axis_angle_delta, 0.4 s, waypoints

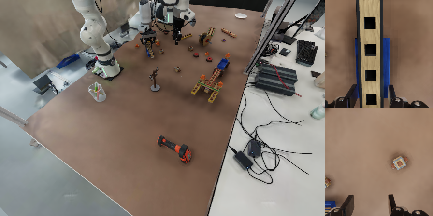R 426 -216 233, -11 4 -99, 66 -74 -11, 53. L 115 -126 49, 1 -1 -100, -70 -72 1, 47. Camera 821 -1087 765, -29 48 -83, 87 49 -2

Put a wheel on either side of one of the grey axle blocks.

right position: 3.0 -1.2 -4.9; rotation: -0.04 0.54 -0.84 22.8; gripper: 5.4
left position: 0.9 0.5 2.9; rotation: -0.05 -1.00 0.00 0.4; gripper: 7.4
